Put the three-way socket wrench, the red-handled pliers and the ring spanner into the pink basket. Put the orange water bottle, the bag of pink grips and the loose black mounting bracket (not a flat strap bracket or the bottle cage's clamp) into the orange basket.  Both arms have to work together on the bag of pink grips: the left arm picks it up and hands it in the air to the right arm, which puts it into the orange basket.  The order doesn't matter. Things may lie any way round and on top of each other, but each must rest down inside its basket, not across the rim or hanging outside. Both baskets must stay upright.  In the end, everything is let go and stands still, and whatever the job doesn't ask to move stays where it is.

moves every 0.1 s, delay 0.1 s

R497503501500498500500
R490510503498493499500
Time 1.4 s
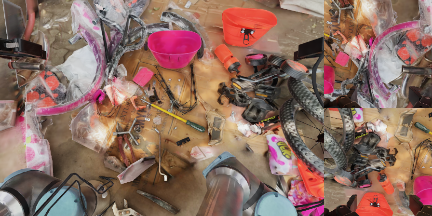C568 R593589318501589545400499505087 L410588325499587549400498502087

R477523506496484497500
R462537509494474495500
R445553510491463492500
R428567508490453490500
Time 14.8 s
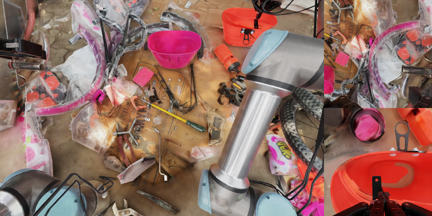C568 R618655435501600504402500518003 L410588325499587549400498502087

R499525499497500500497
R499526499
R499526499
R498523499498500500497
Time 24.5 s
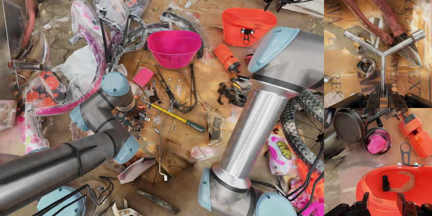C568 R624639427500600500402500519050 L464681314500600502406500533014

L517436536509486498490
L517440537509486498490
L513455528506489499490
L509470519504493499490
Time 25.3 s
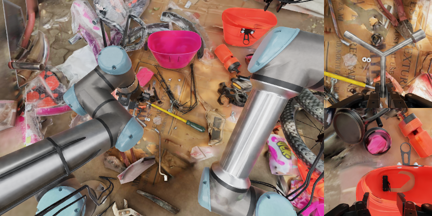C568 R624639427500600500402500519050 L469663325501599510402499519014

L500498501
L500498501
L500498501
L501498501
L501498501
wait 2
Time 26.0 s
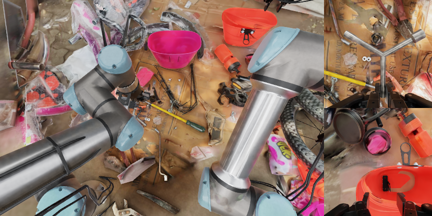C568 R624639427500600500402500519050 L469662325501599510402499519014

hold
L502498503
L508494511501499499490
L516487523
L526480539501498499490
L537473555502497500490
L546467570502496500490
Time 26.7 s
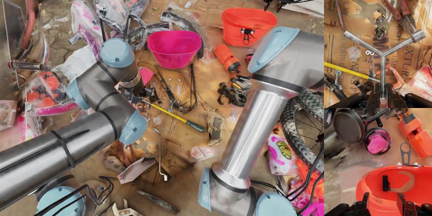C568 R624639427500600500402500519050 L474658332501599511402499518014

L553464584503495500490
L558462595503495500490
L560463604503494499490
L559466609504494499490
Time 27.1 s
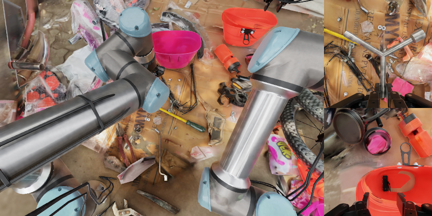C568 R624639427500600500402500519050 L489648355501599514401499513014

L557470612504494499490
L553475612504494500490
L547480609504494500490
L541486603503494500490
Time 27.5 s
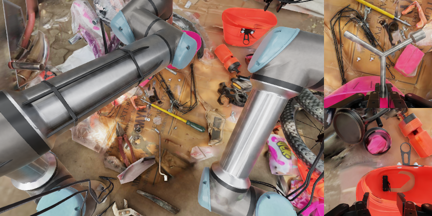C568 R624639427500600500402500519050 L502641382501598518400499508014

L535491594503494500490
L528496584503495500490
L522499571502495500490
L516501557502496500490
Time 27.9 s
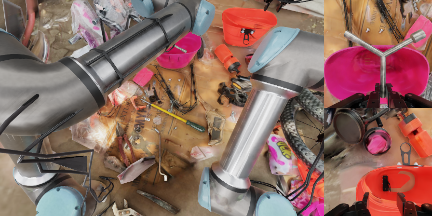C568 R624639427500600500402500519050 L509638401500598520400499504014

L510503541
L506503526
L503503515
L501503508
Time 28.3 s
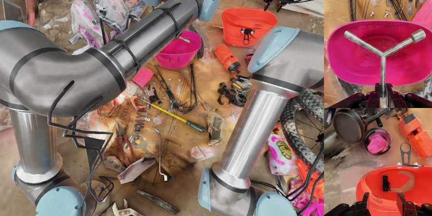C568 R624639427500600500402500519050 L512638411500598521400500502014

L500503504
L500503502
L500502501
hold
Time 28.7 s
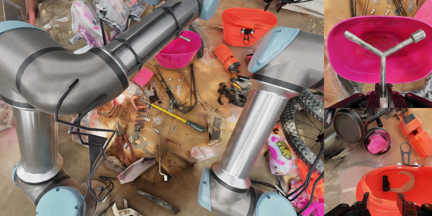C568 R624639427500600500402500519050 L512639412500598521400499501014

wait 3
L500506499503500500490
L500512499506501500490
L500517499509501500490
L501519499511501499490
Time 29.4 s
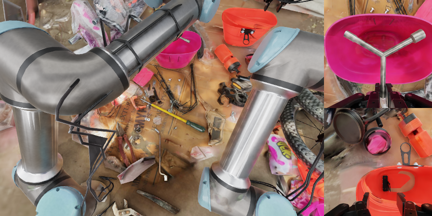C568 R624639427500600500402500519050 L512641412500597524400499502014

L501516499510501499490
L501517499510501499490
L500517500511501500490
L500519500512501500490
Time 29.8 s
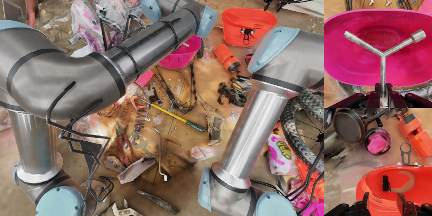C568 R624639427500600500402500519050 L512647412500594533400499502014

L500520500513501500490
L500516499510500500490
L501517499510500500490
L501517499510500499490
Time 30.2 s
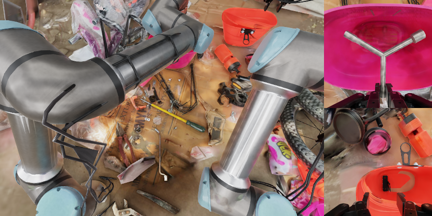C568 R624639427500600500402500519050 L512651412500591541400499503014

L501519499511501499490
L501521499512501499490
L500519499511501500490
L500519499509501500490
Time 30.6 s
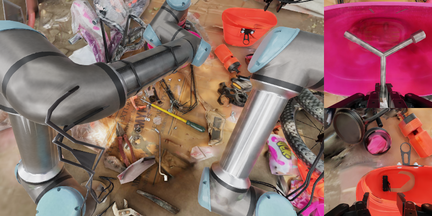C568 R624639427500600500402500519050 L512656412501587550400499503014

L500520499507500500490
L500523499505500500490
L500524499505500500490
L501525499504500500490
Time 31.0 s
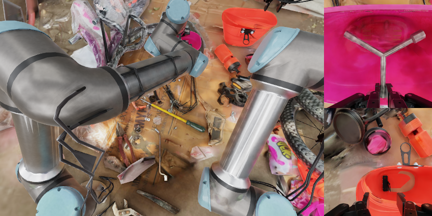C568 R624639427500600500402500519050 L512660412501584554400499503014

L501525499504500500490
L501522499503501500490
L500519499
L500518499
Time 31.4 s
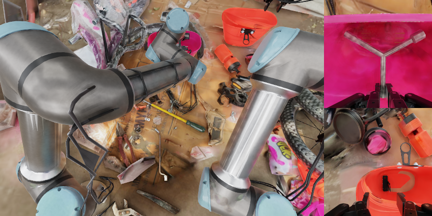C568 R624639427500600500402500519050 L512666412501582557400499503014

L500515499
L500513499
L500509499501500500515
L500507499501500500514
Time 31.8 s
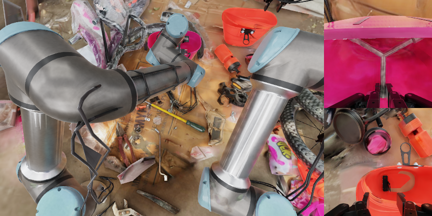C568 R624639427500600500402500519050 L512669412501582557400499504014

L500504499500500500515
L501503499500500500515
L501502499500500500511
hold
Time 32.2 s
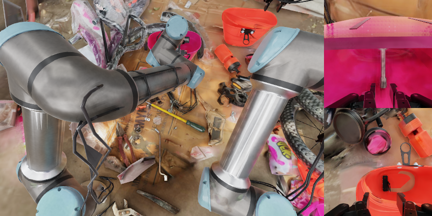C568 R624639427500600500402500519050 L512670412501582557400499504028

L501493494
L500484489
L500467486
L500452485
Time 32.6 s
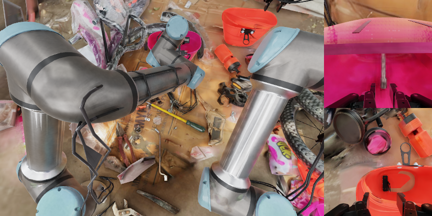C568 R624639427500600500402500519050 L512668411501582557400499504028

L499440485498500500500
L499432485496500500500
L498433481492499500500
L498437477489499500500
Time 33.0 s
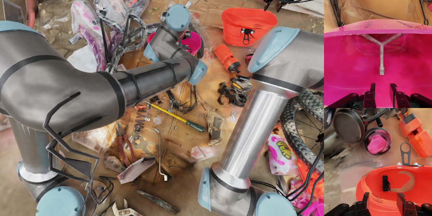C568 R624639427500600500402500519050 L512652407501584555400499503028

L498453480491499500500
L498469485493500499500
L499481491496500499500
L499490495
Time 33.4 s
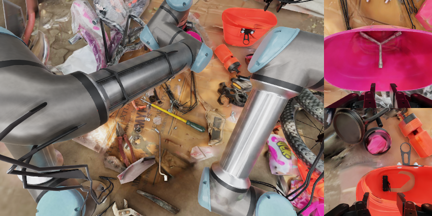C568 R624639427500600500402500519050 L511644403501587549400499503028

L499494498
L500496499
L500497499
L500497499
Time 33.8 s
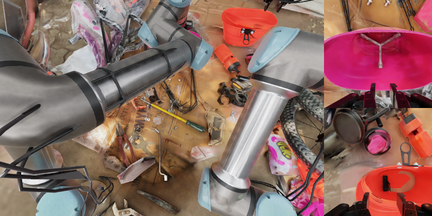C568 R624639427500600500402500519050 L511643403501588548400499503028

L500498499
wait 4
L502500493
L509502474498501499500
L517505445494501497500
L524509411490502496500
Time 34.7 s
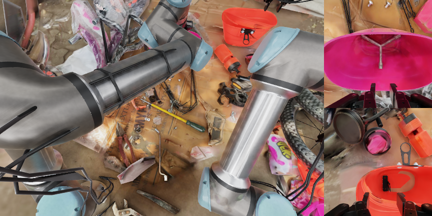C568 R624639427500600500402500519050 L512643399502588548400500503028

L526515375486502495500
L520513394488502496500
L515518372485501496500
L505524353483501497500
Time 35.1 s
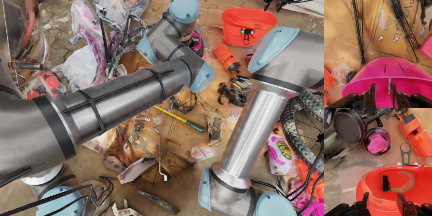C568 R624639427500600500402500519050 L518646373506592538400505505028

L501521379486501498500
L489528360483500499500
L488522397488500500500
L476529378485500501500
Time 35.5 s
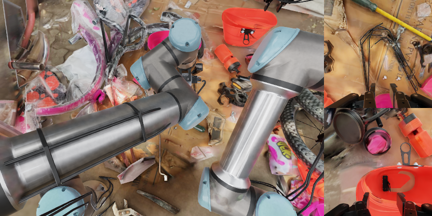C568 R624639427500600500402500519050 L517652338508597525400507504028

L462535366484499502500
L466530391486499502500
L454535384485499504500
L446538389486498505500
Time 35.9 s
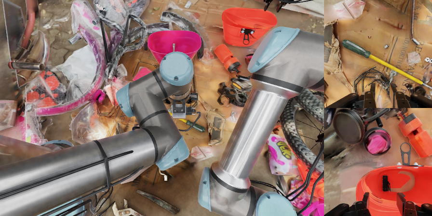C568 R624639427500600500402500519050 L509659309506599513400506503028

L455531414489499505500
L452532419489499505500
L455530432491499505500
L462525446493499504500
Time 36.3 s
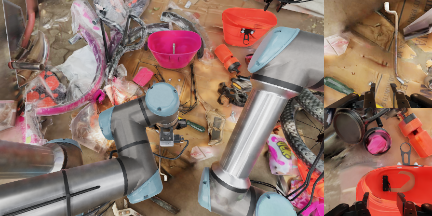C568 R624639427500600500402500519050 L499666291503600504400503502028

L472518462495499503500
L483511477497499502500
L490506488
L495503494
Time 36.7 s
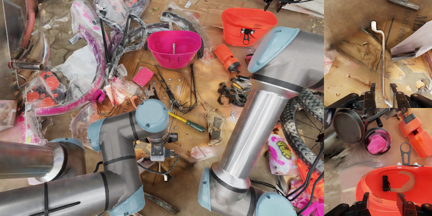C568 R624639427500600500402500519050 L493670282501600500400501501028

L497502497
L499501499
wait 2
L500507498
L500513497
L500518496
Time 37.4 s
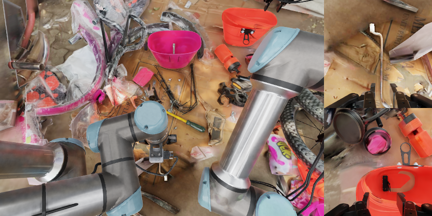C568 R624639427500600500402500519050 L492671281500600500400500500028

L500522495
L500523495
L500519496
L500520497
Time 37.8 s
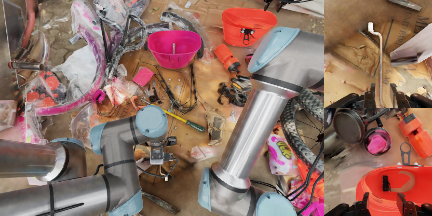C568 R624639427500600500402500519050 L492676280500600500400500500028

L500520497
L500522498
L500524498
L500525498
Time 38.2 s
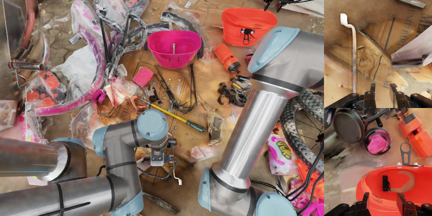C568 R624639427500600500402500519050 L492681280500600500400500500028

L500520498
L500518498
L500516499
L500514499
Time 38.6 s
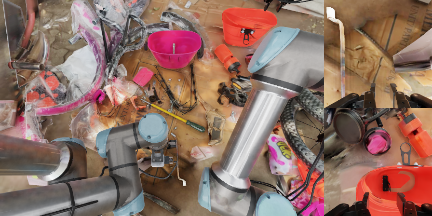C568 R624639427500600500402500519050 L492685279500600500400500500028

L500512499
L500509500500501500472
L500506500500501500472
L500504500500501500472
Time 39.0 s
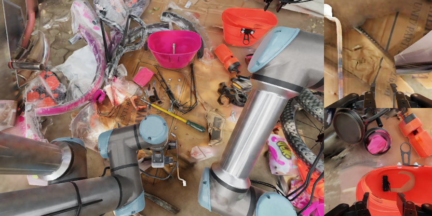C568 R624639427500600500402500519050 L492688279500600500400500501022

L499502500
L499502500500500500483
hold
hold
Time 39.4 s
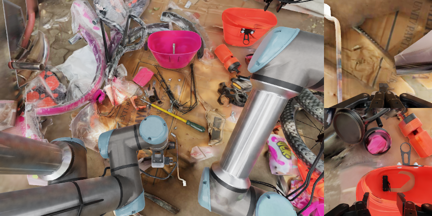C568 R624639427500600500402500519050 L492688279501600500400501501000

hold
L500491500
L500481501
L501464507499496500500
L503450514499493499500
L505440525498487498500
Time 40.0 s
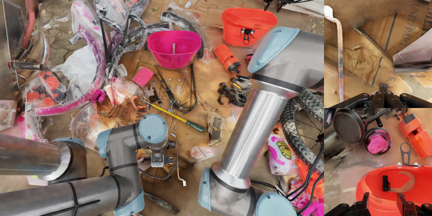C568 R624639427500600500402500519050 L492683280500600500400500499000

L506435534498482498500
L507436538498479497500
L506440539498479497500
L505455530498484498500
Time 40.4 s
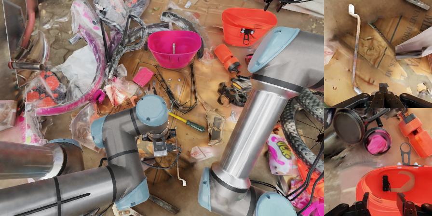C568 R624639427500600500402500519050 L494667289503600498402502482000

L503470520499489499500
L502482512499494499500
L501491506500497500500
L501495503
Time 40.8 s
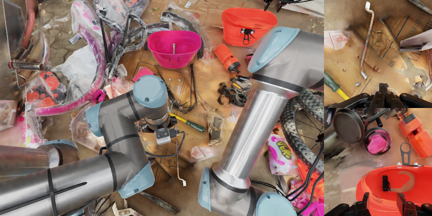C568 R624639427500600500402500519050 L494662292503600497403503476000

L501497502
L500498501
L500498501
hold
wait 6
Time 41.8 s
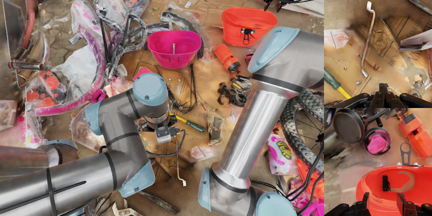C568 R624639427500600500402500519050 L494661293503600498403503475000

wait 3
L504504497500502500530
L508508495500503500530
L512512492500505500530
L514515490500506501530
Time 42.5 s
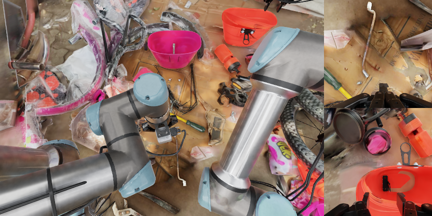C568 R624639427500600500402500519050 L496662292504600498403503477019

L515517489501507501518
L515517489501507501500
L516517489501507501500
L513515491501506501500
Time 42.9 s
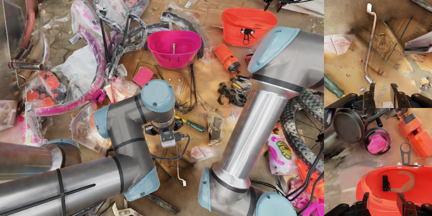C568 R624639427500600500402500519050 L499665290503600498402503482030

L513515491501506501500
L513515491500506501500
L513517490500506501500
L514517490500506501500
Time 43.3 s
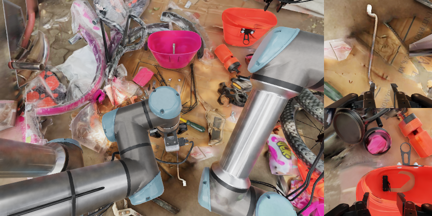C568 R624639427500600500402500519050 L503668288502600499401502487030

L514518489501507501500
L514518489501507501500
L514519489501507501500
L512516491501506501500
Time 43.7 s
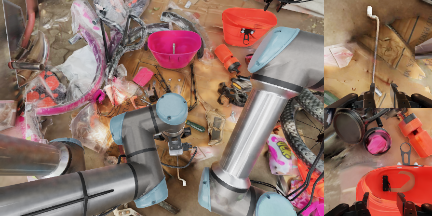C568 R624639427500600500402500519050 L506672285502600499400502493030

L510518493500505501500
L508519494500504501500
L506522495500503501500
L505523495
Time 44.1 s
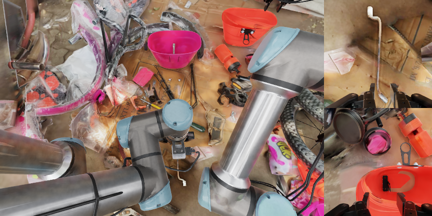C568 R624639427500600500402500519050 L509676284501600500400501497030

L505525495500502501500
L505525495500503501500
L505525495
L504521496
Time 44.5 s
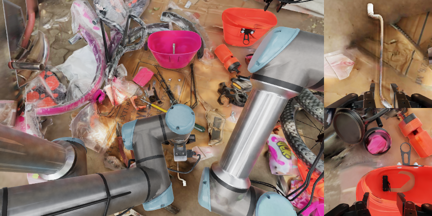C568 R624639427500600500402500519050 L511683283500600500400500499030

L502519497
L501517498
L500515499
L499513499
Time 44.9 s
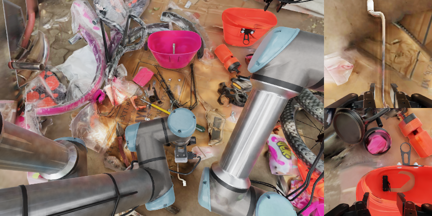C568 R624639427500600500402500519050 L511686282500600500400500500030

L499510499500500500470
L499507499500500500470
L499505499500500500470
L499504499
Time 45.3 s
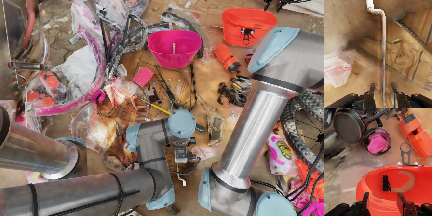C568 R624639427500600500402500519050 L511688282500600500400500500018

L499503499500500500482
L499502499500500501494
L499502499500500501494
L499502499500500501494
L499493500
L499483501500501500494
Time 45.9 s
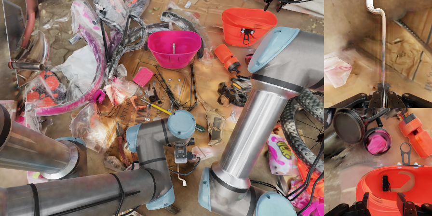C568 R624639427500600500402500519050 L511688282500600500400500500006

L500466507501504500494
L502451514501508499494
L503442525502514498494
L503436534502519498494
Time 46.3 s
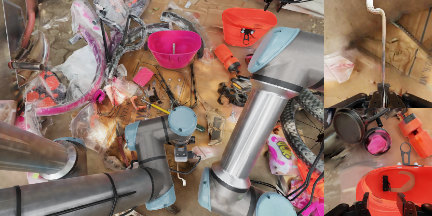C568 R624639427500600500402500519050 L511680284500600500400500504006

L504438538502521498494
L504442539502521498494
L502457530502516498494
L501472520501510498494
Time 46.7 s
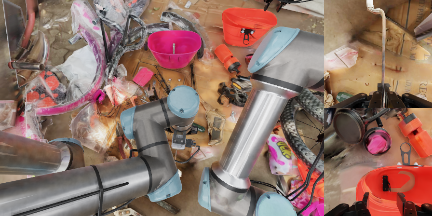C568 R624639427500600500402500519050 L513664294503600502403502522006

L500484511501506499494
L500492505
L500496502
L500498501
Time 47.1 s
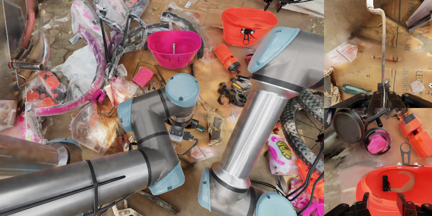C568 R624639427500600500402500519050 L513662296503600503403503526006

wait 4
L501500501
L504498504500502500494
L508495509500504500494
L513492515499507499494
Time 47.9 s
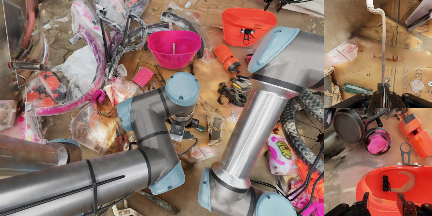C568 R624639427500600500402500519050 L513661297504600503404503527006

L517489521499510499494
L522486528499514499494
L526482536499517499494
L529480543499520498494
